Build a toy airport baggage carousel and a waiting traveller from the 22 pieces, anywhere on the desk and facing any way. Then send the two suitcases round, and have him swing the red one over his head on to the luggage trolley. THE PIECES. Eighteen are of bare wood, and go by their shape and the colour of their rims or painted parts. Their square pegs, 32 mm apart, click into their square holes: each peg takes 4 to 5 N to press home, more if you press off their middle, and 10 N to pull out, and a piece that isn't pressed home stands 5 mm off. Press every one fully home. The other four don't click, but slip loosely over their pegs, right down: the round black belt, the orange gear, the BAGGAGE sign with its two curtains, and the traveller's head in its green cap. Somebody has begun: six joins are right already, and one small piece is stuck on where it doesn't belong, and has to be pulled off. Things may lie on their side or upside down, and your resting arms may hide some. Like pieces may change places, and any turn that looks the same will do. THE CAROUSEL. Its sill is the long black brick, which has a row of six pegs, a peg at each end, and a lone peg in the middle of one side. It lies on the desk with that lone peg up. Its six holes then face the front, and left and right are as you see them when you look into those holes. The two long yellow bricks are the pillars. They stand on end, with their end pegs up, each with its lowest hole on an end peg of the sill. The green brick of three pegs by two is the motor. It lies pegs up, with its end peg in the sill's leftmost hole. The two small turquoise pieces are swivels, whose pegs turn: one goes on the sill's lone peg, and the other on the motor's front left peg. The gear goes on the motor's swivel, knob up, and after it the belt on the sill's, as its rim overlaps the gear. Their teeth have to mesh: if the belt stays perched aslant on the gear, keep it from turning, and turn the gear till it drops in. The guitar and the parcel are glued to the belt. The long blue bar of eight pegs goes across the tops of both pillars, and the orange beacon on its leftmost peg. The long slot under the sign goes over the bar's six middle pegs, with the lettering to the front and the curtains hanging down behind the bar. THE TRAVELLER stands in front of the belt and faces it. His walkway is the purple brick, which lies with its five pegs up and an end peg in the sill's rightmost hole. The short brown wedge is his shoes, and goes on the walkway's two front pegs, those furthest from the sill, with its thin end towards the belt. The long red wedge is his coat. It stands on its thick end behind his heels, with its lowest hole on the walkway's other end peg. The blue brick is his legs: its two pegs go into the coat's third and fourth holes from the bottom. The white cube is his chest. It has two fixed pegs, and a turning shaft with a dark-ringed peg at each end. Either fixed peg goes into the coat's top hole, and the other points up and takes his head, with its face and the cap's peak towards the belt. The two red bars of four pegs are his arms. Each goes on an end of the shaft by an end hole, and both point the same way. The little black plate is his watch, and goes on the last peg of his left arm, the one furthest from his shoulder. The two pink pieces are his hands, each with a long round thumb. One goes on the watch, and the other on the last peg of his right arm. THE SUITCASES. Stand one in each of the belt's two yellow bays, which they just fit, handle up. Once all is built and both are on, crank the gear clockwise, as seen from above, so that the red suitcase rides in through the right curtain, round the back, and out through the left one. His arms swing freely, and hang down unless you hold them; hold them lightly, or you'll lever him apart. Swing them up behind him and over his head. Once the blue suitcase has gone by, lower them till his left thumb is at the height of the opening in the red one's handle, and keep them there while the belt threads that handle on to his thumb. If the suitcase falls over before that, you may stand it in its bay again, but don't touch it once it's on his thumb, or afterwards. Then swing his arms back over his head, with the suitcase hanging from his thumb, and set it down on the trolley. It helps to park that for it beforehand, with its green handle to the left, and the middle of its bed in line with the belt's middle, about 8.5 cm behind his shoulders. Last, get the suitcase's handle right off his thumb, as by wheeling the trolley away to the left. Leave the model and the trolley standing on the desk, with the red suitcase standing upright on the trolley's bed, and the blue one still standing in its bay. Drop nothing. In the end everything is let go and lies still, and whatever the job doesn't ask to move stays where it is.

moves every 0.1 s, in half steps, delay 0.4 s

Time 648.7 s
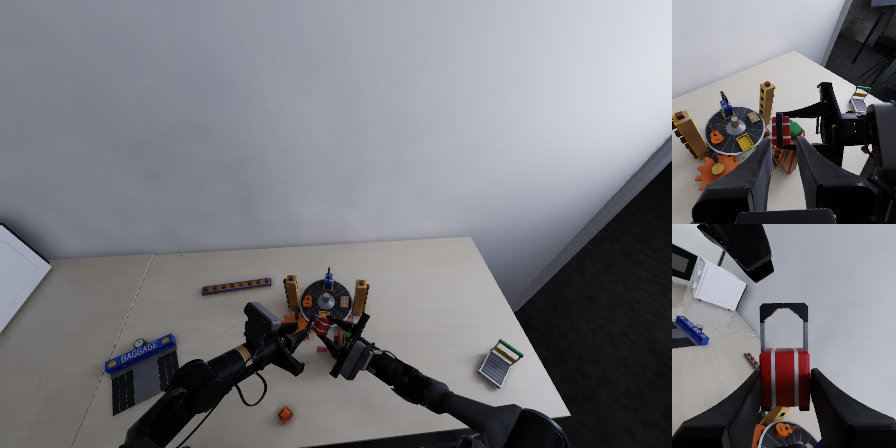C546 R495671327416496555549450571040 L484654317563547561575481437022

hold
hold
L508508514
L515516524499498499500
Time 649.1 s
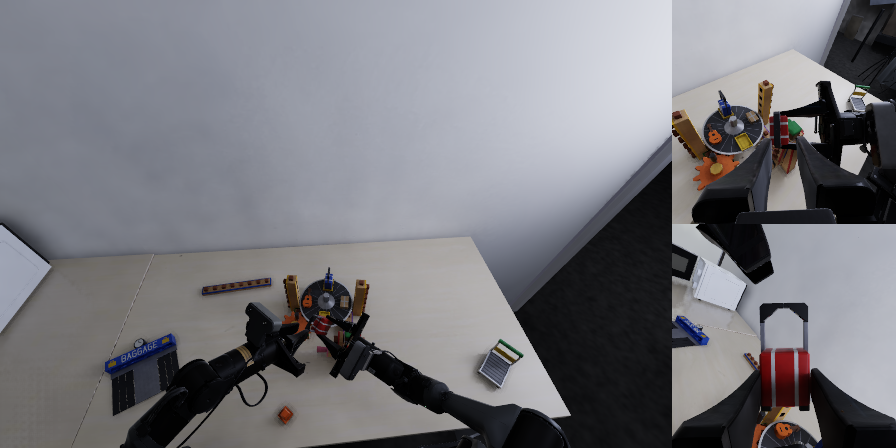C546 R495671327416496555549450571040 L484655317564548561575481436022

L519518529
L512514522
L508510517
L508510514
L508510514
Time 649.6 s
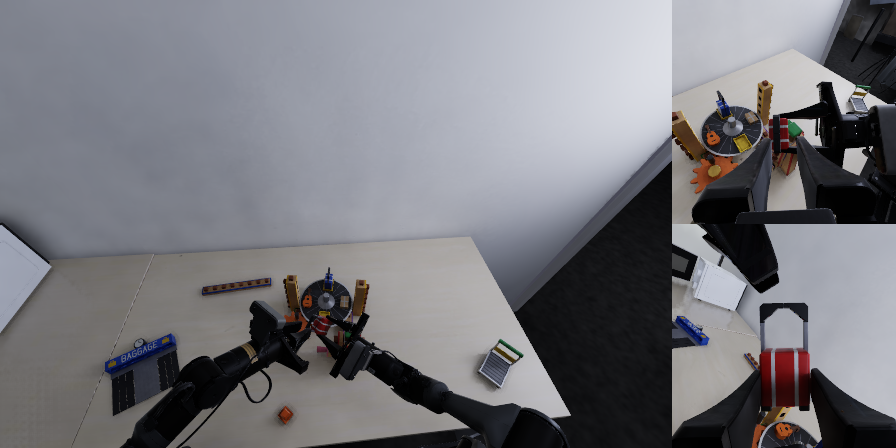C546 R495672327416496555549450571040 L487657320563548561575480437022

L508510514
L505508514
L507508513
L507508513499498499500
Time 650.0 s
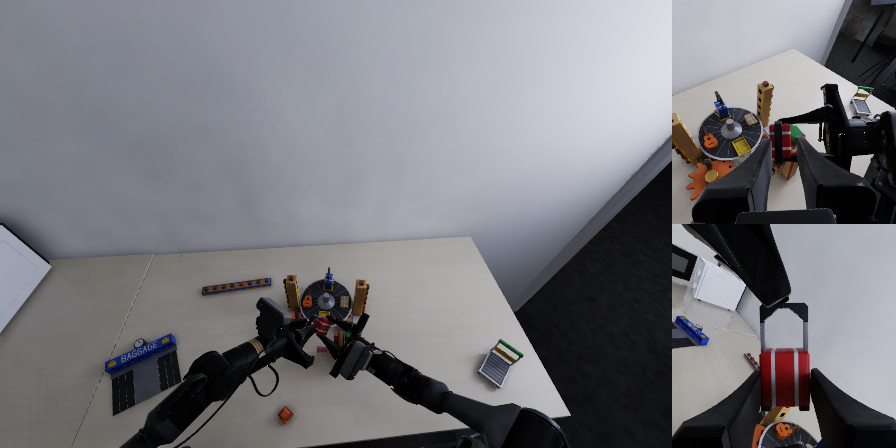C546 R495672327416496555549450571040 L489659322564548561575480437022

L504506510
L501502507
hold
hold
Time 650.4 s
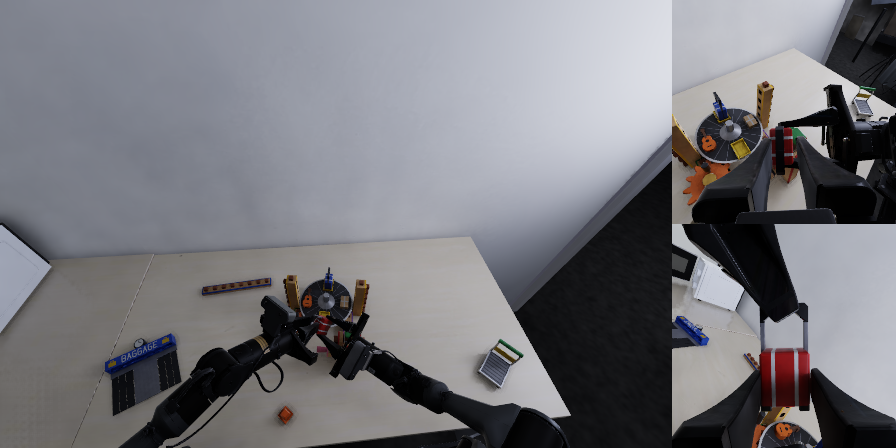C546 R495671327416495555549450571040 L490660324563548561575480437022

hold
hold
L499498501500500497478
L499498501501500499478
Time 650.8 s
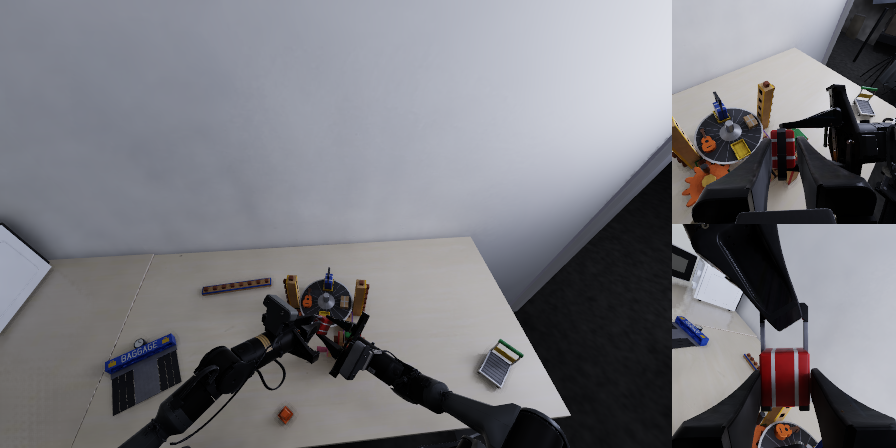C546 R495671327416495555549450571040 L491661325563548560575480437022

L500500500500500500492
L500500500500500500494
L500500500500500500494
L500500500500500500494
hold
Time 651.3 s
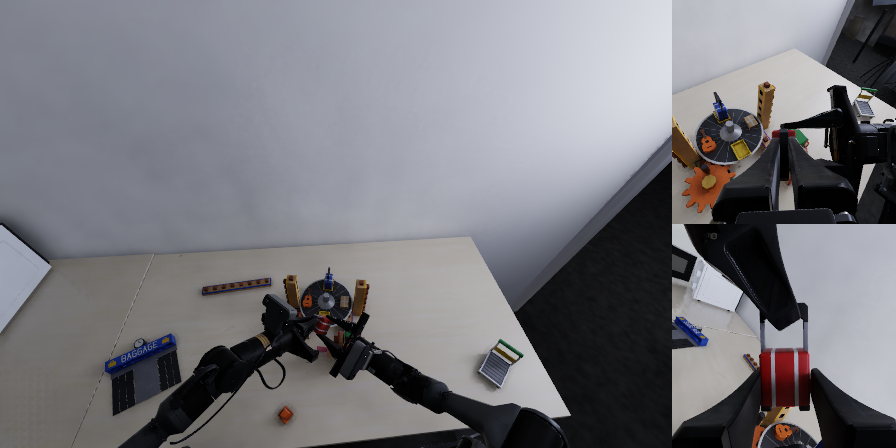C546 R495671327417495555550450571040 L490661325563548561575480437007

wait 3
R500504500499500499490 L500496500
R500508500 L500492500501500499494
R500508500497500497531 L500492500
R500506500497500497531 L500494500
R500506500497500497521 L500494500
R500508500 L500494500
R500510500 L500494500
R500508500 L500494500
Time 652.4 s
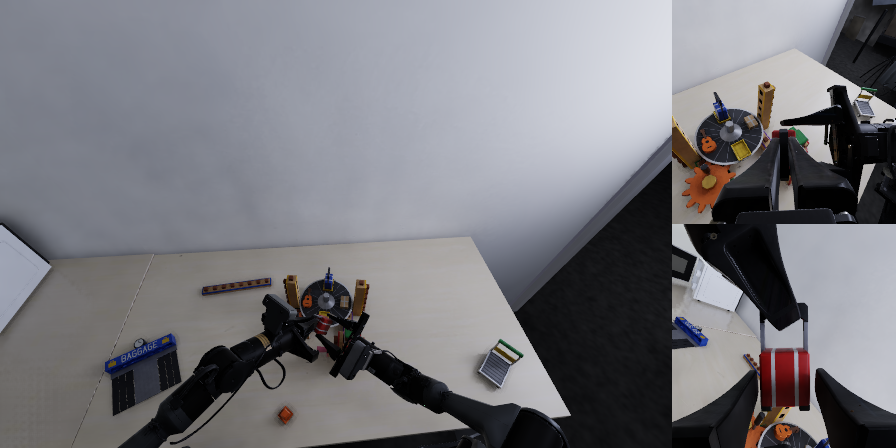C546 R495671327417495555550450571066 L490661325563548561575480437007

R500508500 L500494500
R513508493 L500494500
R524508488 L500494500
R547510475 L500494500
R562514464 L500494500
R564522495496508490475 L500494500
R557526531496516484475 L500494500
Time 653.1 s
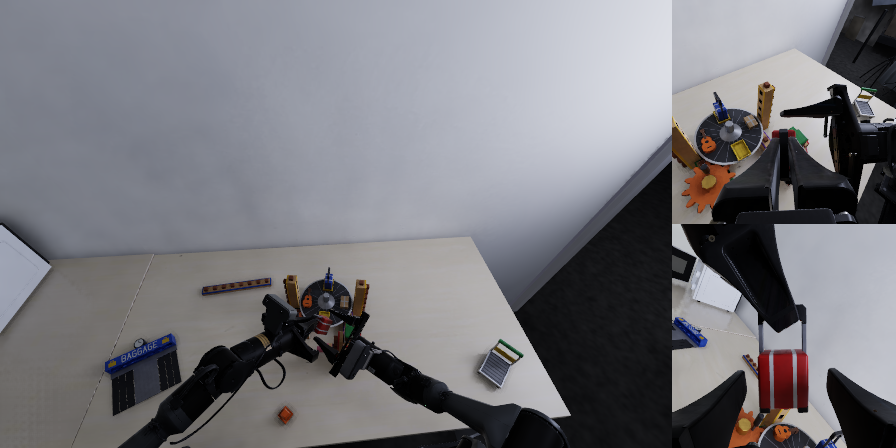C546 R496670327417494555550450570069 L490661325563548561575480437007

R549528552496520481487 L500494500
R549530561495522480500 L503500503499500501494
R549528567496522479500 L505504506496498501494
R549532569495524477500 L508508509494498503494
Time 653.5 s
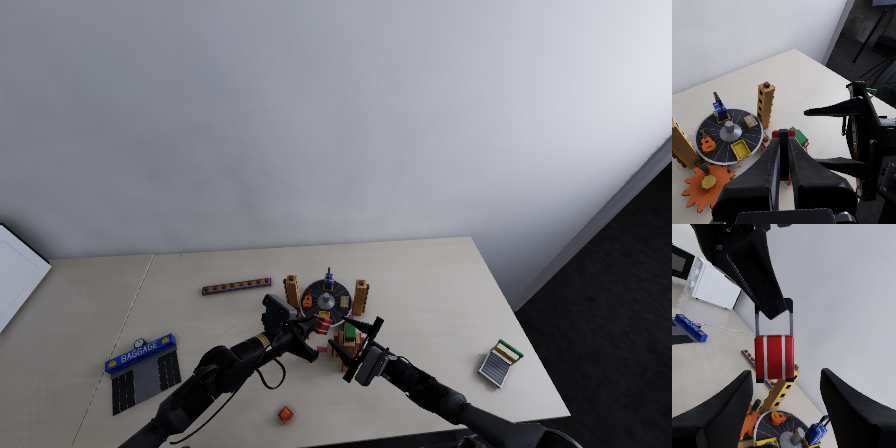C546 R505671326419497558551448569046 L490661325563548561575480437007

R552538569492524477500 L511512514491496505494
R556542568492522477500 L514516520490496510494
R560542567491522479500 L515520524486496511494
R559548560489520480500 L515528530484494512494
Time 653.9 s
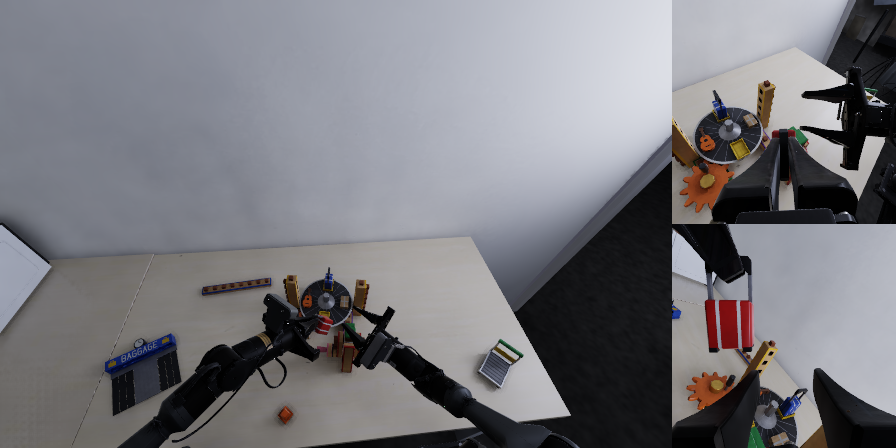C546 R513674337427504568556445562045 L491662326563549560576477439007

R559554557488520481500 L516534534481490515494
R559558554488518481500 L514538539483488516494
R551570545485514484500 L512542541482486519494
R546580537483510488500 L509544544482484519494
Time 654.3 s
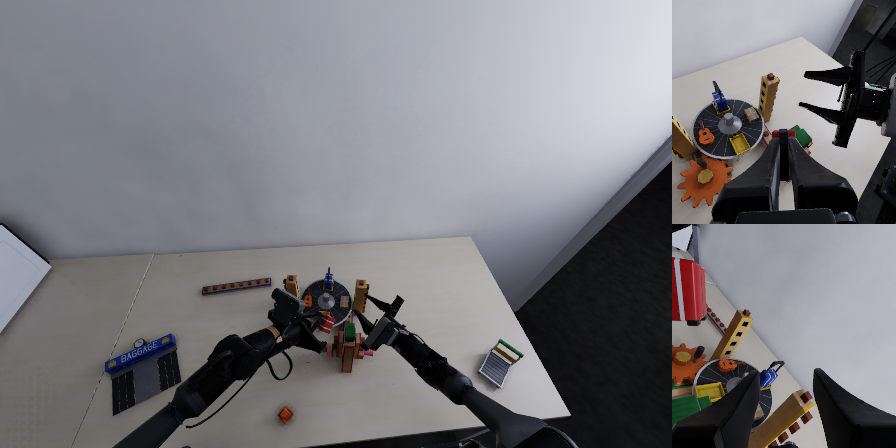C546 R523678348437512577558441557045 L494666330559557557579476443007

R539584529482508490500 L507542543484484518494
R528586518483504497500 L504548545484480518494
R518588508483500502500 L503552550484478521494
R510574499486498502500 L499542542487480518494
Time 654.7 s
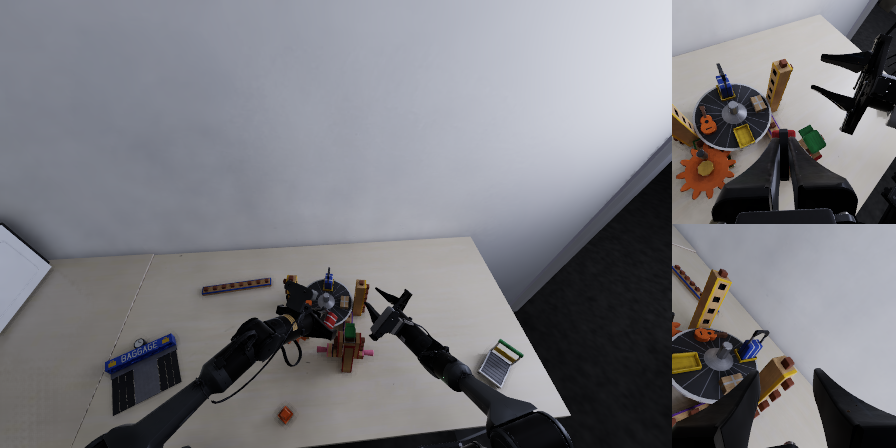C546 R532688357446522581559441555045 L496674337548569554585477453007

R509570492486496502500 L494546544489478521494
R507566487487496504500 L493550548489474521494
R507554487490498504500 L493540539492478518494
R505542487491498503500 L490540537495478518494
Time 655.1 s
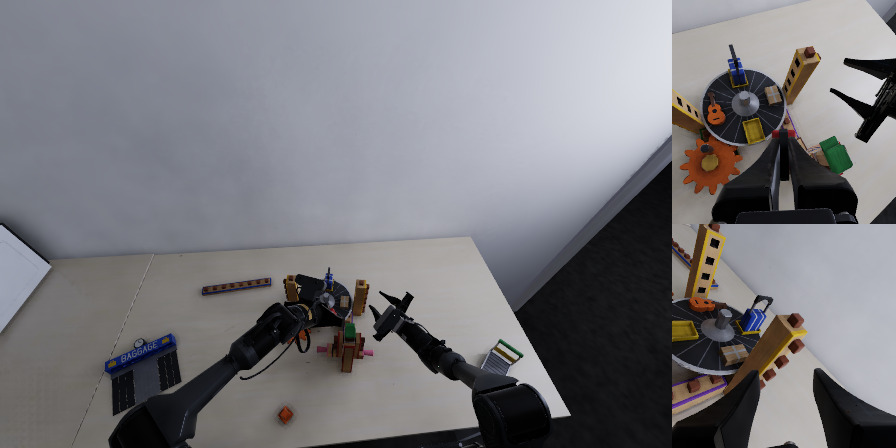C546 R535701360448529580561446559045 L497684345535578552592482465007

R505534487493498501500 L489534532497480517494
R505530487493498501500 L491528531500480514494
R502524487494498500500 L491526525500484511494
R500518489 L492522518501490510494
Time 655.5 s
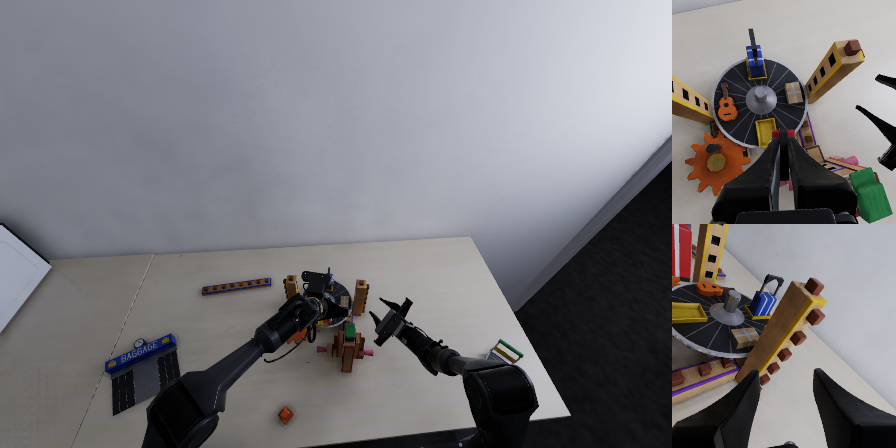C546 R536708359447532578562451562045 L497692352521584550597489478007

R500512489 L493518513503492509494
R500512489 L495512510504494507494
R500512489 L496506507503496506494
R500512489 L497504506
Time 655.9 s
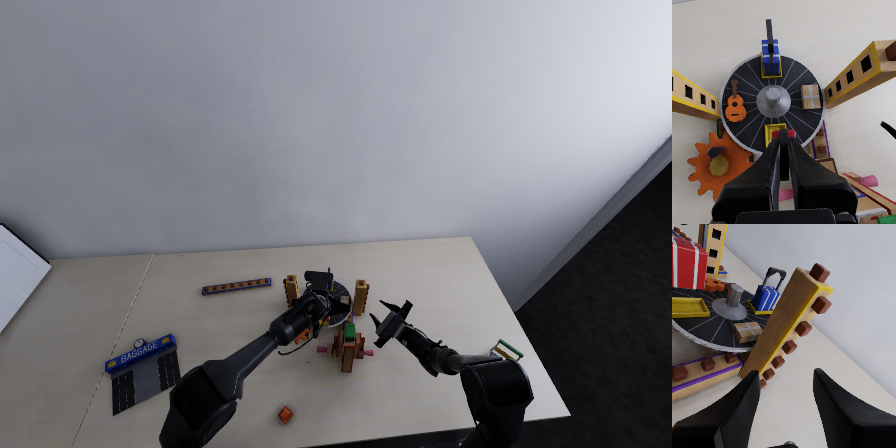C546 R537710359446532578562452562045 L496699356511586550599494488007

R502512490 L496504504
R502512490 L497506503
R500510492 L497508503
R500508492 L496506501
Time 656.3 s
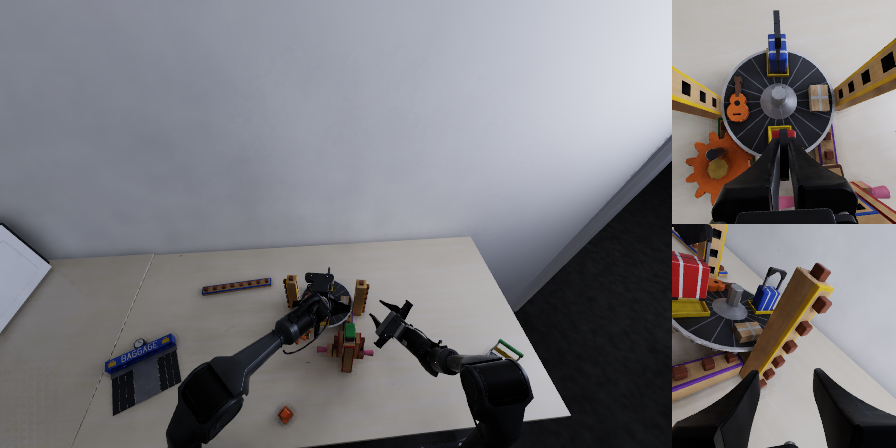C546 R537710359446532578562452562045 L495702357508586550600496491007

R502508493 L496502501
R500508494 L496498501
R500508494 L496498501
R500508494 L496498501
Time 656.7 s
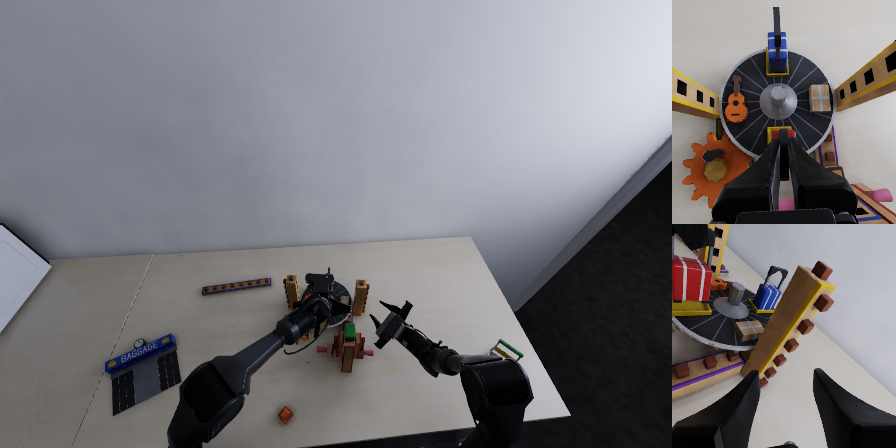C546 R537711359446533578562453563045 L495704357508586550600496491007

R500508494 L496496501
R500506494 L496498501
R500506494 L494498500
R502504496 L494496500
R500504497 L496496501
L496496501
L496496501
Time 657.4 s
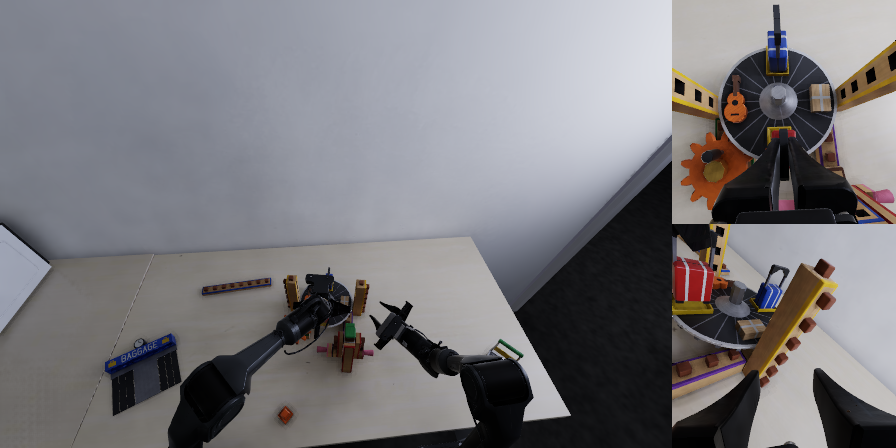C546 R537711358446533577561453563045 L496704357508586550600496491007

L496496501
L496496501
L496496501
L497496500
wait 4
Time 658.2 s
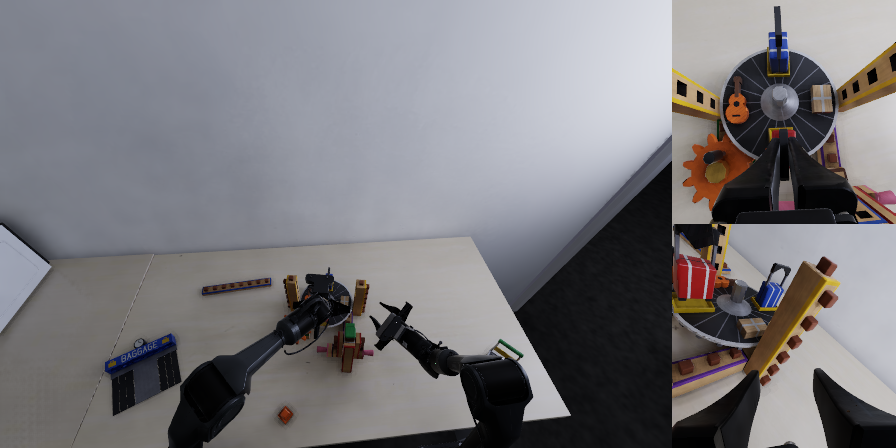C546 R537712358446534577561453563045 L495704358507586551600497491007

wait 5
L496504498499498501494
L494510500498496504494
L496512501497496506494
L499510501
L500508503
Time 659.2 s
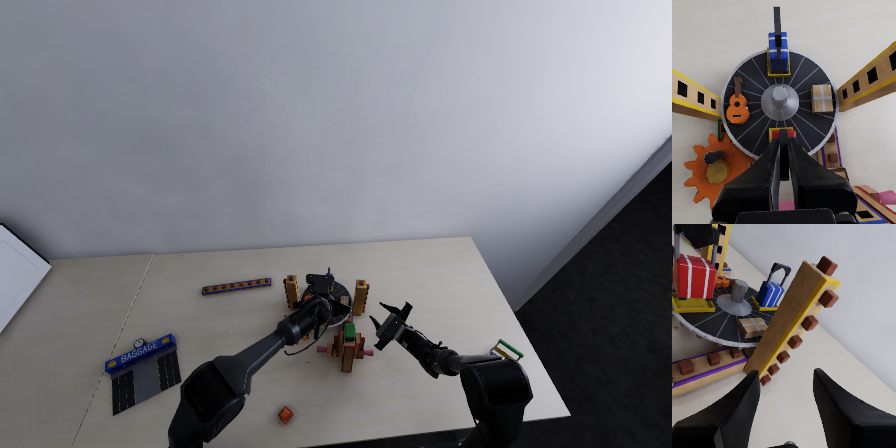C546 R537712358446534577561453563045 L495704357507586551600498491007

L504502504
L504498504
L504498504
L504498504
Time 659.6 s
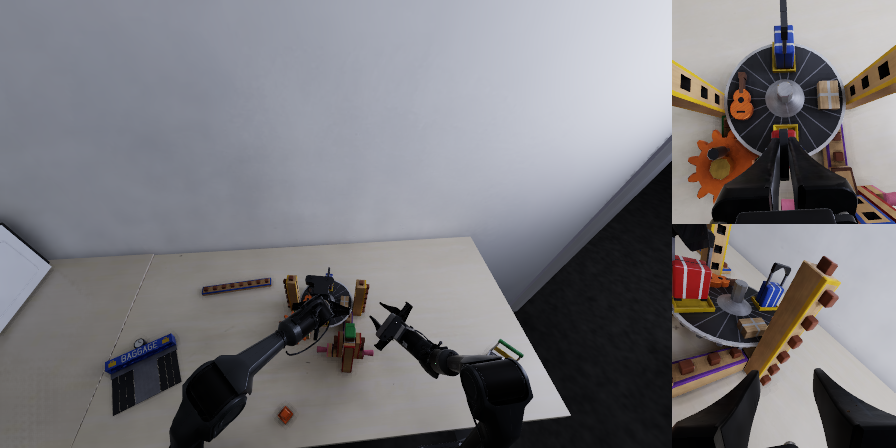C546 R537712358446534577561453563045 L494706357503587549600500492007

L503498506
L503498506
L504498504
L504500504
L501500504
L501500504
L503500503
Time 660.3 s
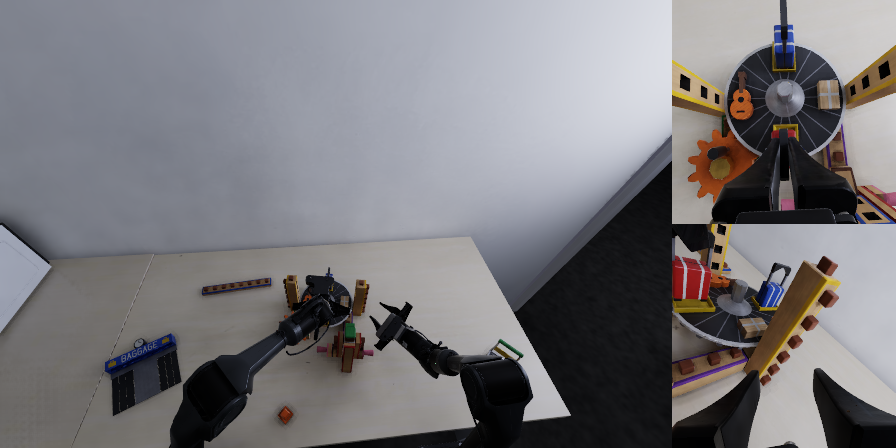C546 R537712358446534577561453563045 L494705357504587550600500492007

L503500503
L503500503
L501500504
L503500503
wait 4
L503502506
L504506507501500499494
L503510506
L501512504
L501514501
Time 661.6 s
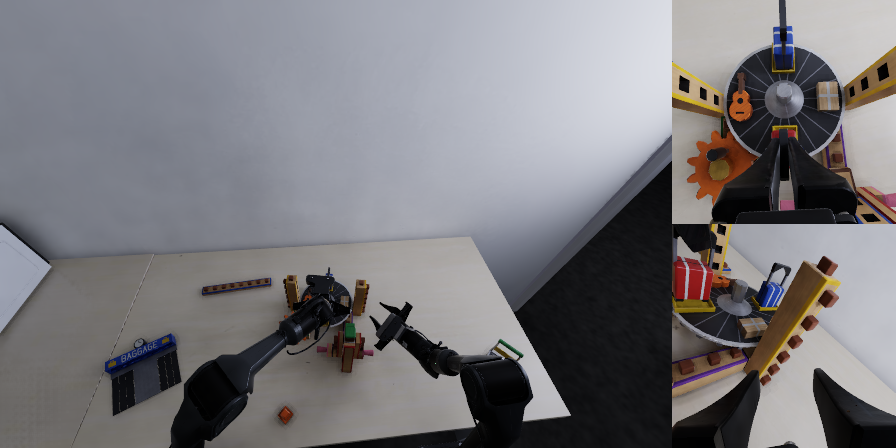C546 R537712358446534577561453564045 L495705357504587550600500492007

L500518500
L500518500
L500512500
L501508499
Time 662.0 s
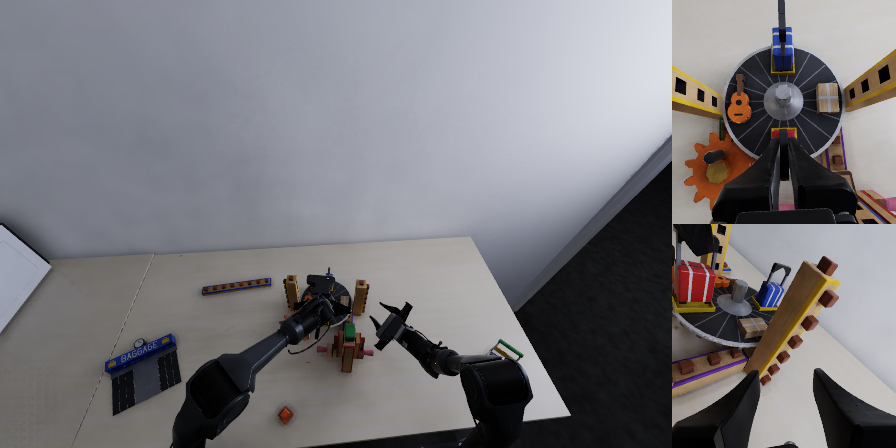C546 R537712358446534577561453564045 L495706358504586550600500493007

L501506499
L501506499
L501506499
L500506500
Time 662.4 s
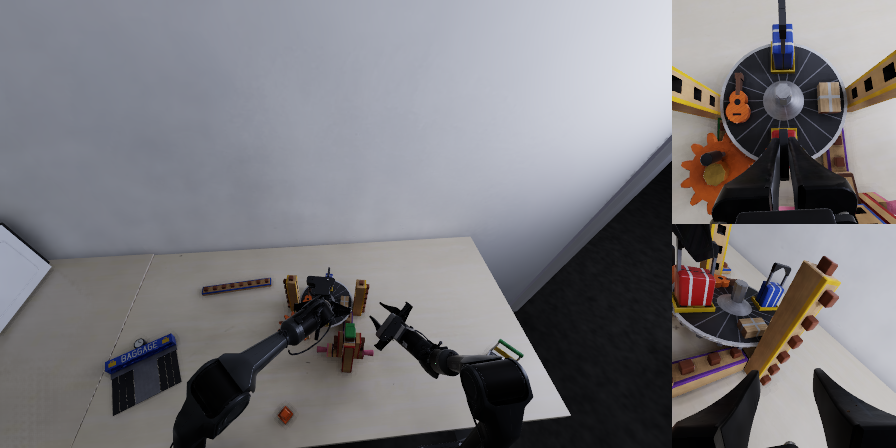C546 R537712358446534577561453564045 L495707358504586550600500493007

L500506500
L500506500
L499506499
L499504499
L499504499
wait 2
L500502500500502500526
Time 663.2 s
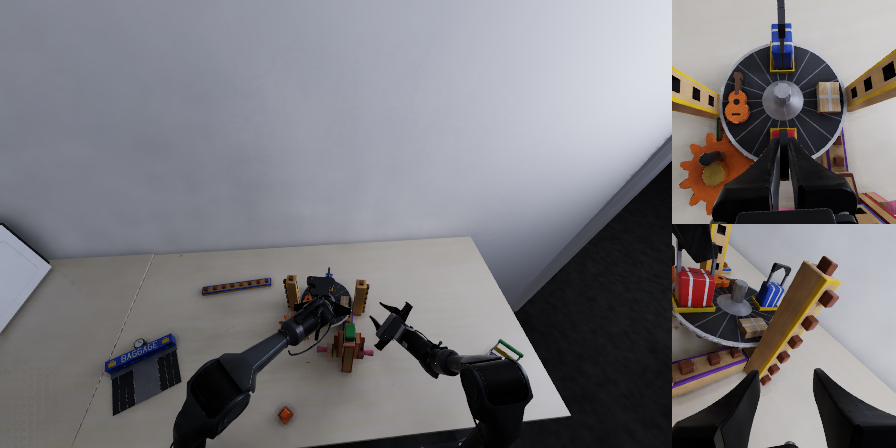C546 R537712358446534577561453564045 L495708358504586550600500493007

L500502500500502500526
L500502500500502500518
hold
hold
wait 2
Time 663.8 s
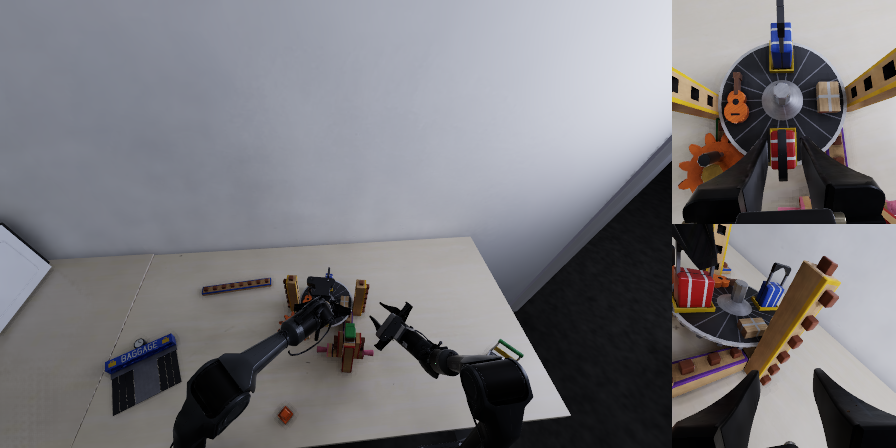C546 R537712358446534577561453564045 L495708358504586551600499492031

R501492499503500497500 L497488491
R501486499506498495500 L498474483
R503472497513496490500 L497450470
R503460497519494488500 L497434459
R504452496523494484500 L468442475499496499529
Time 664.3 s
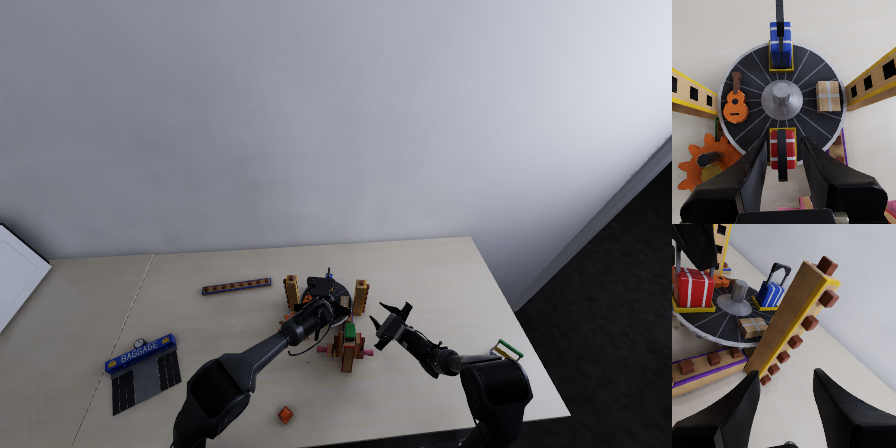C546 R537712358446534577561453564045 L495708358504586550600500492031

R506450495525494482500 L444454496500494497529
R509456495522494482500 L439470508500494497516
R509458495520496484500 L424490519499492499500
R510460493520496484500 L421502525499492499500
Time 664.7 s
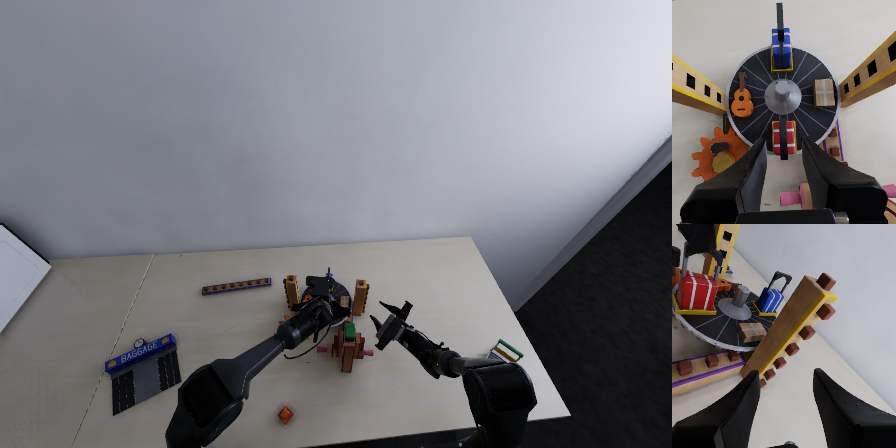C546 R536707357445530578556444561045 L494700354504586551600500491044

R509460492522496482500 L420508529500492497500
R509460492520496481500 L417510529502492496500
R509462492519496482500 L417510526504494496500
R510466493517498484500 L419508524504494496500
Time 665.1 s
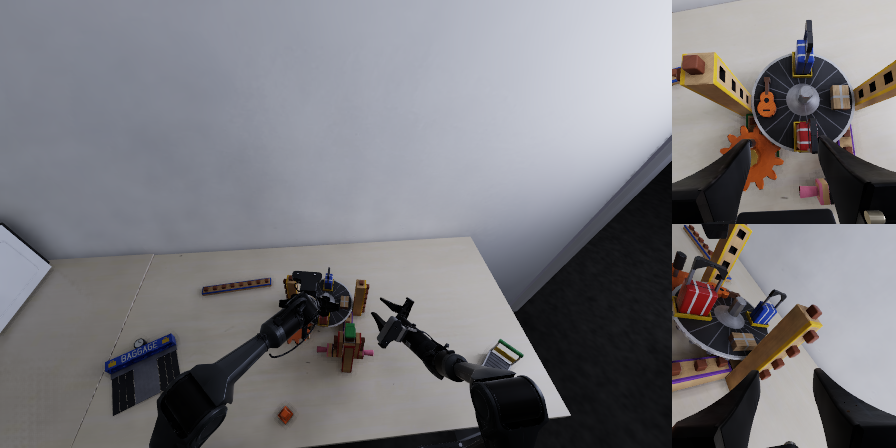C546 R536700356444525579548432556045 L482697356503585552600500495060

R510472493515500486500 L419510522504492496500
R509476495513500488500 L417510520504492496500
R510478496512500489500 L416512519504490496500
R510482496510502490500 L416514519504490496500
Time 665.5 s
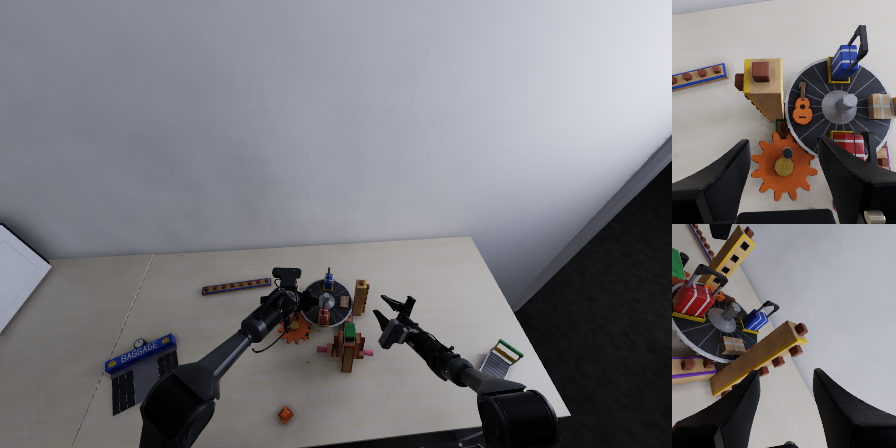C546 R537694355442520579540422549045 L468699361501585553600500498060

R510484496509502492500 L417514520506490497500
R509486497506502492500 L417514520506490497500
R508490500503502494500 L420518523506490497500
R510494502 L420520526506490497500
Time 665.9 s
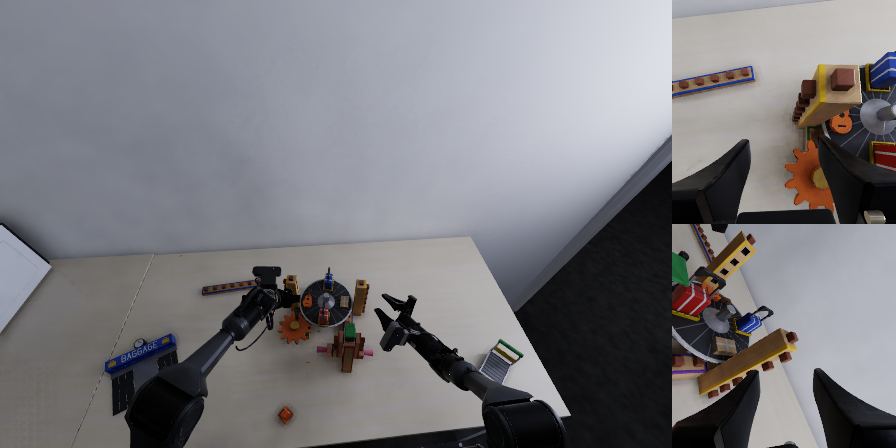C546 R537690354442518580534417543045 L454702364499584555600500503060

R508496503 L420524529506490497500
R508494503 L425532535506490497500
R508494503 L429538542504490499500
R508494503 L434540546504490499500
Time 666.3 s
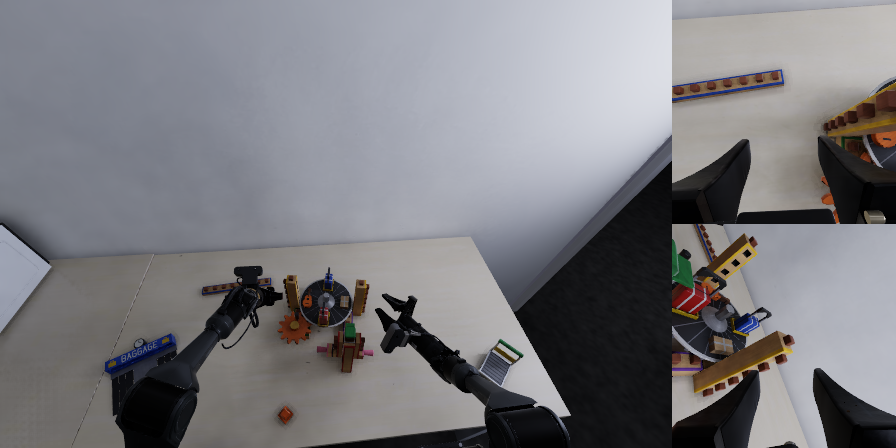C546 R537690353442517580532415542045 L440704367496582557600500508060

R508494503 L439542552504492499500
R508494503 L443540559506492497500
R508494503 L446538562507492499500
R506496503 L447540561507492499500
